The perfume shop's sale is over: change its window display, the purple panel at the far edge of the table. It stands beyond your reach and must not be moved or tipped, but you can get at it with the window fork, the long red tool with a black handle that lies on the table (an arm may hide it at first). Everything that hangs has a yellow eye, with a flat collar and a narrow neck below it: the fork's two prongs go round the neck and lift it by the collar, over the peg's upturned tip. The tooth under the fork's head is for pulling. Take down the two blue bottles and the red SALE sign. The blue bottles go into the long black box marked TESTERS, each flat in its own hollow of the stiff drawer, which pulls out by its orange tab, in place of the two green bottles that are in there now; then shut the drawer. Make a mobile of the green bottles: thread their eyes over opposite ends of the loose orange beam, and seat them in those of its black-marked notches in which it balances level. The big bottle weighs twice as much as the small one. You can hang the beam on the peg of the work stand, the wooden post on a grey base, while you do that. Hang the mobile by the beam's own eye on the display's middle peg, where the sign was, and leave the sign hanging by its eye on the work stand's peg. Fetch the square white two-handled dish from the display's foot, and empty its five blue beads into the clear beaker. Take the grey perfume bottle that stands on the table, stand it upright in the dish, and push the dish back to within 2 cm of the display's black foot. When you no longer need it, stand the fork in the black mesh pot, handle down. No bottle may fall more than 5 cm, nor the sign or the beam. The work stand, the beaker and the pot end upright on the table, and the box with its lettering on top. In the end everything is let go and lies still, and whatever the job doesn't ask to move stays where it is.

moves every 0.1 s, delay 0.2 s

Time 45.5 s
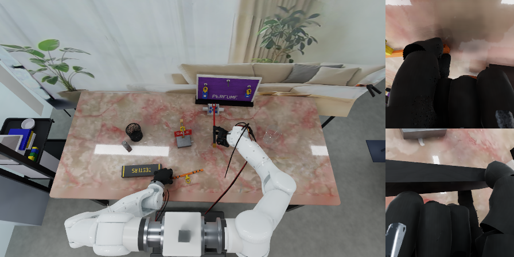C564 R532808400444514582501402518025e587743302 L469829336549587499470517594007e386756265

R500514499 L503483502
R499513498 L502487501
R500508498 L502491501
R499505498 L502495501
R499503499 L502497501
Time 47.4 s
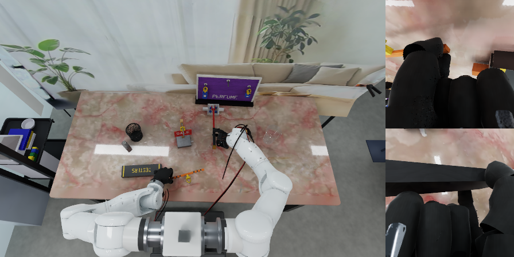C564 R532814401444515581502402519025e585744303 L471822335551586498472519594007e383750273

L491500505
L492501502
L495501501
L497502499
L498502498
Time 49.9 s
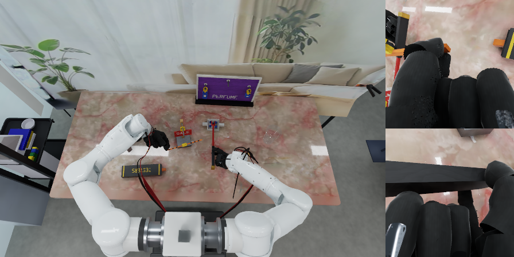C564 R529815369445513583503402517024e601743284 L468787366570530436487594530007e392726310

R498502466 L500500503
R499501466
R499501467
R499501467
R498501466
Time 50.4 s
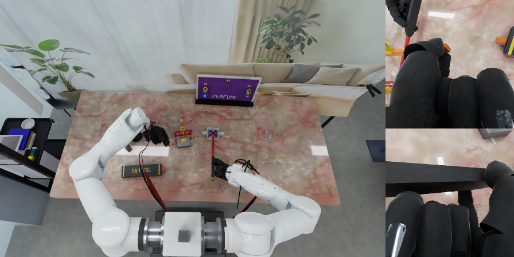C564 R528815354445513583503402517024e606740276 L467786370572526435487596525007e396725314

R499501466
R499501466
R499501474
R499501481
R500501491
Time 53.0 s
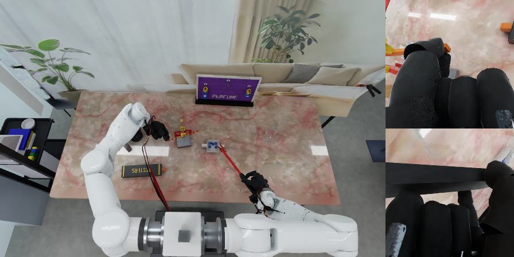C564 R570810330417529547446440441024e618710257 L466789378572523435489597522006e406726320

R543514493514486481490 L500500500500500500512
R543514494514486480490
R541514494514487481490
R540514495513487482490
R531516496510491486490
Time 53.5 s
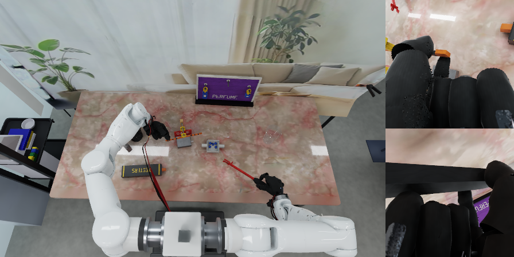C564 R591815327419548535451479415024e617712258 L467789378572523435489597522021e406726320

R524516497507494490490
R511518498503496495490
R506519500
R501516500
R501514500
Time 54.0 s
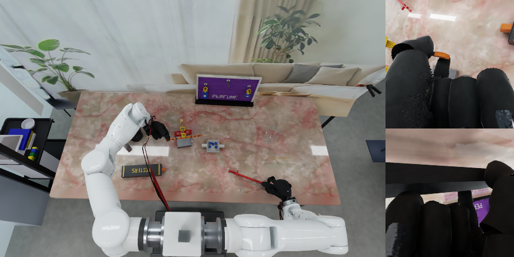C564 R602823325425558531461499408024e616721259 L466789378572523435489597522021e406726320

R501508500
R501502500
R501499500501500500521
R501499500501500500521
R501500500500500500514
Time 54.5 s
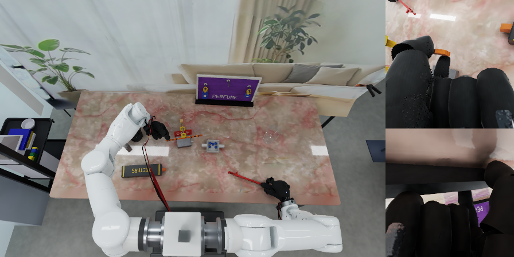C564 R602828325425558531461499408024e615726260 L466789378572523435489597522021e406726320

hold
hold
hold
hold
hold
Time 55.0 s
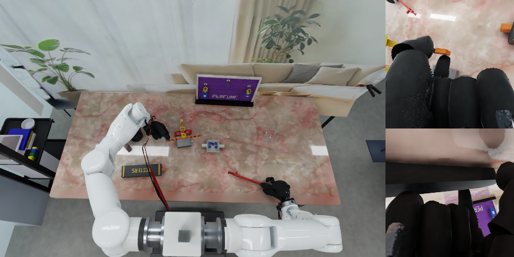C564 R602828325425558531461500408039e615726260 L466789378572523435489597522021e406726320

hold
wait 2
R502493499 L492500501
R505485498 L484500501
R505477501 L474502499502500501500
R502472504 L470504495504501501500
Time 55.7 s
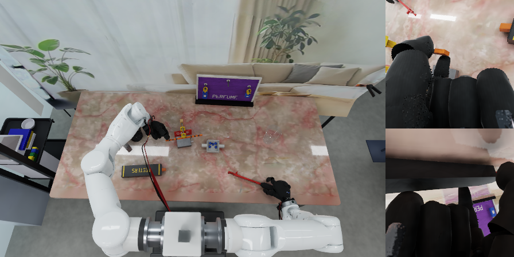C564 R603826324425558531461500408039e615725260 L465789379572523435489597522021e404726319

R488478517501497501500 L470509482515503503500
R475486529501495502500 L471514470524504504500
R464489541502494503500 L472514461526506504500
R458490546502493503500 L474515459527507504500
R456490548502493503500 L474517461527506504500
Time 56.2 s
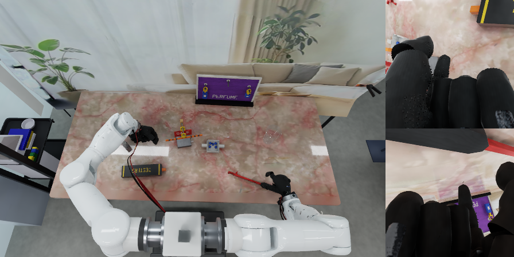C564 R598817331423557527466498406039e616718260 L449792373569543442486587548021e387724305

R456491548503493503500 L474519462526506504500
R456493548503493503491 L473521464526506504485
R457495548502493503491 L473523466526505504485
R459496548502493503500 L472526469525505504500
R458498548502493503500 L472528470525505504500
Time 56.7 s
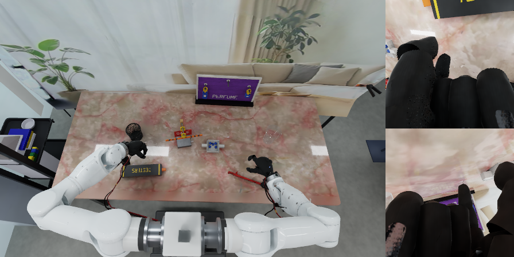C564 R576815354417553517478498402035e613727267 L434800359560574468488547587011e370719278

R460500547502494503500 L474527474522504504500
R461500546502494503500 L475527475519503504500
R468500538502495502500 L482520483513502503500
R474499532502496501500 L488516486506501502500
R483500521 L496507494503501501500
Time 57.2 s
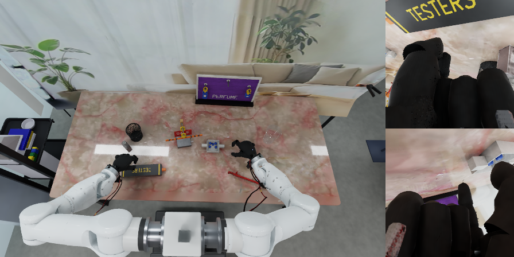C564 R556816376413548508490499400033e605740280 L421810349554584500494504600007e367716268

R489499514500498501500 L500505496
R496500507 L501502499
R499499504 L501502499
L501502499
L501502499
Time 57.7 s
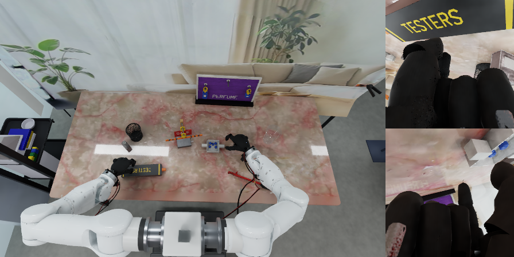C564 R550816384412547505494500400033e599744287 L419812347553585504494499600007e368717267

hold
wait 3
R495506500
R490513500
R486519499
R486522498500500500500
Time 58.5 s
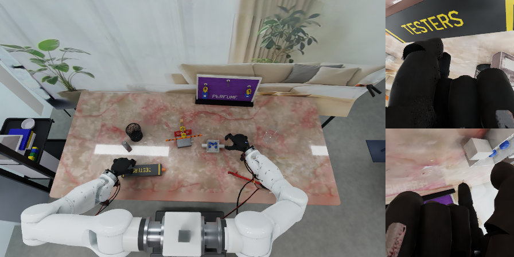C564 R549817385412547505494500400033e597745288 L419813347553585503495499600007e368717268

R489519498
R492515498
R497508498
R499504498
R501502499500500500468
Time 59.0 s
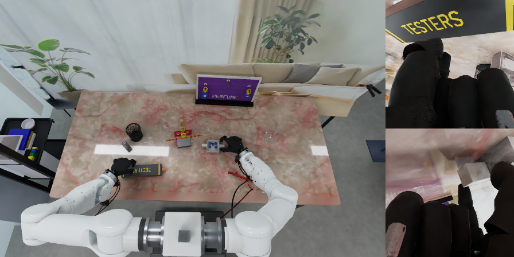C564 R543825385412547505494500400033e592750291 L419813347553585503495499600007e368717268

R501502499500500500468
R501502498500500499491
R501502498500500499491
R501502498500500500491
R501502499
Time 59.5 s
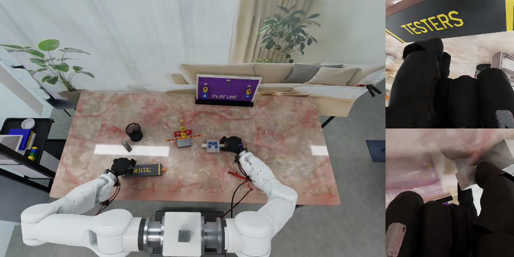C564 R542825385412547505494501400012e591750291 L419813347553585503495499600007e368717268

R501502499
hold
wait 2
R501496499
R501491499
R505479500500501500491
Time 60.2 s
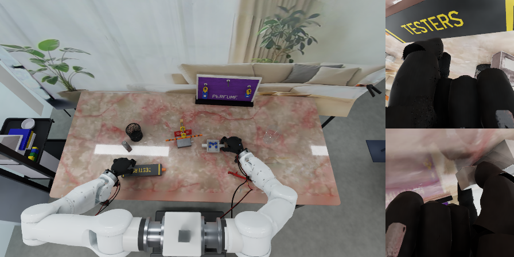C564 R543825384412547505494501400012e592749290 L419813347553585503495499600007e368717268

R507469502501502500491
R525460504503505498491
R540457503504508497491
R551456502504510496491
R550455500504510495491
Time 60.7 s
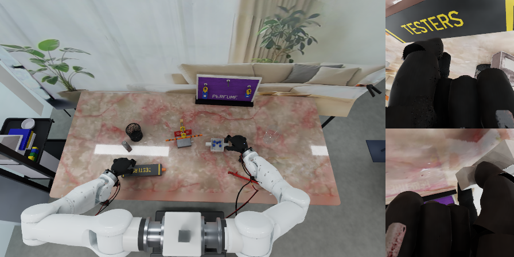C564 R551815383414550510489501401012e601742285 L419813347553585503495499600007e368717268

R551457501504510495491
R553460503504510495491
R555465504504511495491
R556468506504511495491
R557473507504511495491
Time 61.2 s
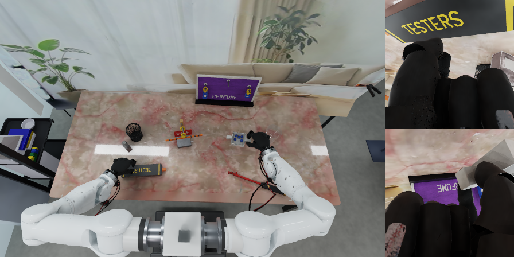C564 R579797382423558528470507405012e612727274 L419813347553585503495499600007e368717268

R559476509505512494491
R563481510505513493491
R564484512504513494491
R564487512504512494491
R563488513505512494491
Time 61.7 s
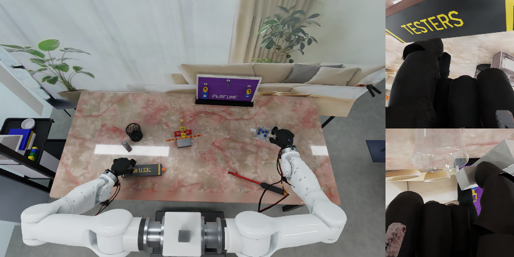C564 R609788384438564546452515414012e615720269 L419813347553585503495499600007e368717268

R552490512504511495491
R543491510503509496491
R528492508503506497491
R517492507503504498491
R506493506
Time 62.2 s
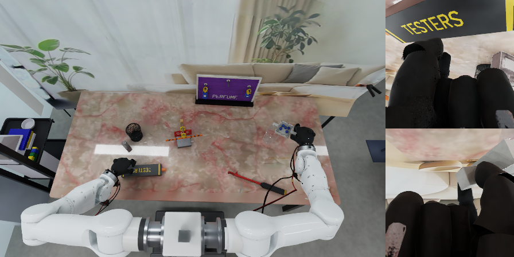C564 R636786387455568558439524424012e614722271 L419813347553585503495499600007e368717268

R501493504
R499494503
R499494504
R499494503
R499494503
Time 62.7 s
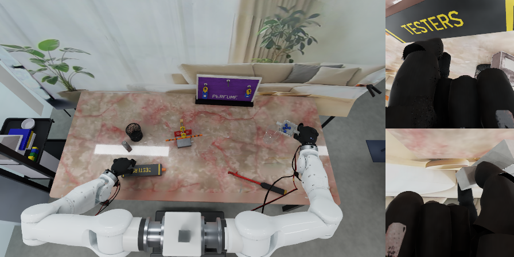C564 R640786388457568560437525426012e614722272 L419813347553585503495499600007e368717268

R499496503
R500497502
hold
hold
hold
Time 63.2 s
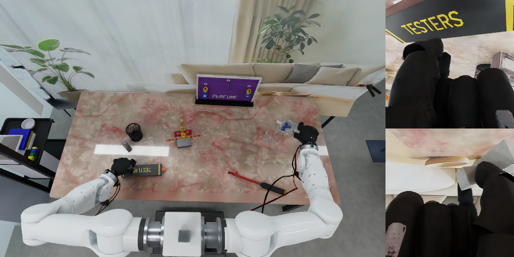C564 R639784388457567561437526426012e614722272 L419813347553585503495499600007e368717268

hold
R498496500501500495491
R495493500501500490491
R490488499501499483491
R488485499502499477491
R485486499503499476491
R483490498503499476491
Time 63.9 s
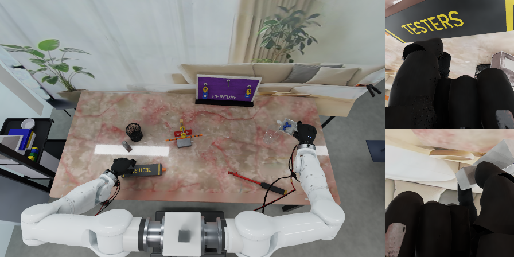C564 R638780389471573562444540427012e615720270 L419813347553585503495499600007e368717268

R482493497502500475491
R481495497502500475491
R480497498502500476491
R479500498502500476491
R478502498502499476491
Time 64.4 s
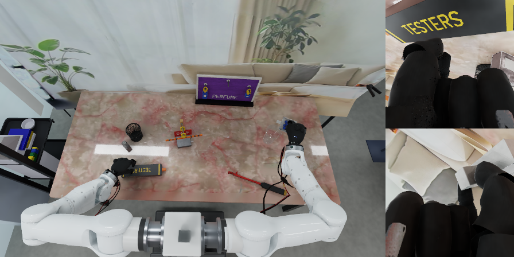C564 R630775388508576565469564429012e615719270 L419813347553585503495499600007e368717268

R478504497502499476491
R481505497502500479491
R483506498501500482491
R485505498501500483491
R487504498501501484491
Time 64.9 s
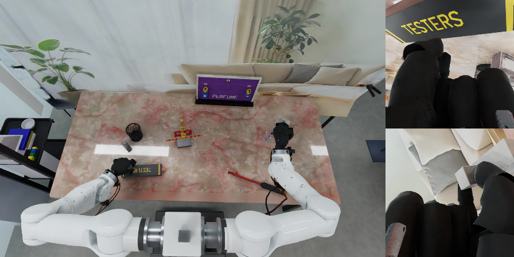C564 R620775387538563568501573432012e614723274 L419813347553585503495499600007e368717268

R488505498501501484491
R489507497501501485491
R489508497501501485491
R490508497501501484491
R492508497501500488491
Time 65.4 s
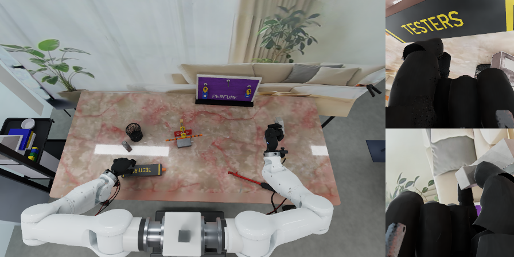C564 R613776387556546569523571434012e611728276 L419813347553585503495499600007e368717268

R495508497500500492491e496512496
R498505498500500496491e498509495
R501503498
R501501499
R500502499
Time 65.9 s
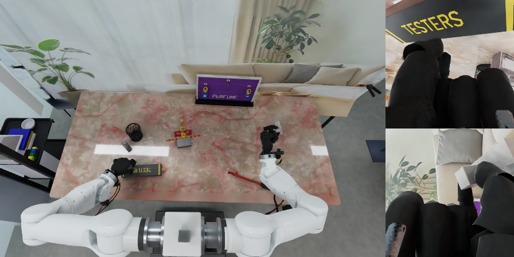C564 R609778387563535570535567435012e609733277 L419813347553585503495499600007e368717268

R500502499
R500502499
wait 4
R504496500499500505491
R508493500499500510491
R513482501499500519491
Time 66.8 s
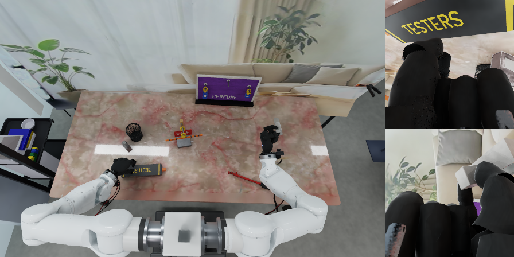C564 R610778387562537569533567434012e610732276 L419813347553585503495499600007e368717268

R515478502498500526491
R500477501497497526491
R484483499495495526491
R463492495492493526491
R451497493490491525491
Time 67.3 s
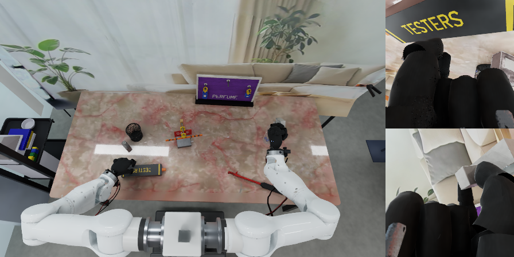C564 R614773386541563566505571430012e614724271 L419813347553585503495499600007e368717268

R443501492489490526491
R444500491490491525491
R444503492490491525491
R446508492490491525491
R448515492491491524491
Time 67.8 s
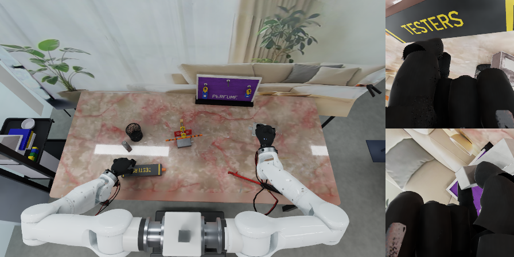C564 R589774383496584555484553417012e616719267 L419813347553585503495499600007e368717268

R449521492490491524491
R452529493490491524491
R455533494491492523491e491528508
R457542493490492523491e487533509
R459547493489493523491
